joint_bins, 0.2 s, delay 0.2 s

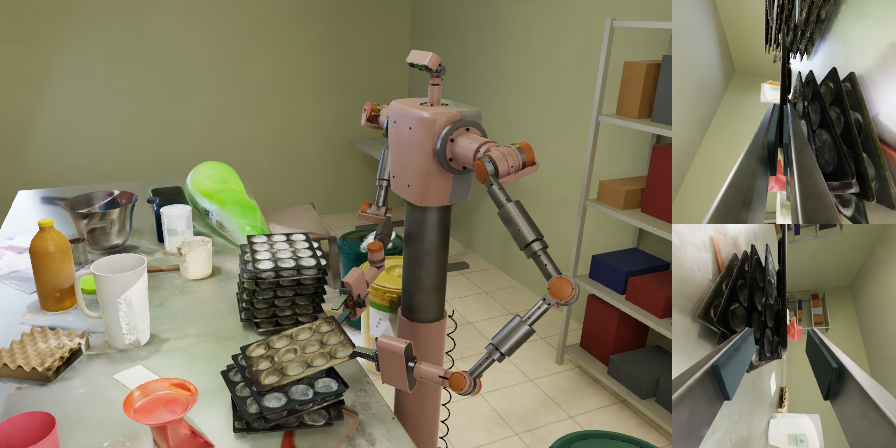R joints 108 -105 -148 -61 -77 16 2, 399 196 169, 74 66 -14, 18 1 98, 43. L joints -75 -41 122 -76 9 -57 48, 415 407 168, 54 -84 -8, -17 -1 -99, 3. Camera 949 1675 1035, -32 -88 -34, -94 35 0

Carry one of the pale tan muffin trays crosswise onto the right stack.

128 127 131 128 131 126 124 0 128 128 128 128 128 128 128 0
